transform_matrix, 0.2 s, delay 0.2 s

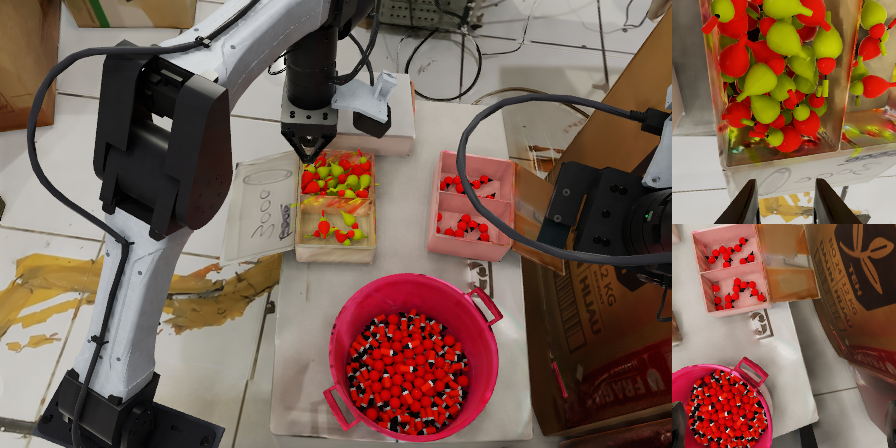R 271 -175 298, 42 0 -91, -2 -100 -1, 98. L 394 144 101, -19 -5 -98, -94 -29 19, 28. Camera 4 0 713, 43 11 -90, 32 -95 4
right matrix: 0.908 -0.016 0.418 0.271 -0.017 -1.000 -0.001 -0.175 0.418 -0.006 -0.908 0.298; gripper: 0.098
left matrix: 0.292 -0.938 -0.186 0.394 -0.956 -0.288 -0.049 0.144 -0.008 0.192 -0.981 0.101; gripper: 0.028

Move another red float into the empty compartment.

right matrix: 0.908 -0.016 0.419 0.272 -0.017 -1.000 -0.002 -0.175 0.419 -0.006 -0.908 0.299
left matrix: 0.298 -0.942 -0.157 0.394 -0.955 -0.293 -0.055 0.138 0.006 0.166 -0.986 0.091; gripper: 0.036
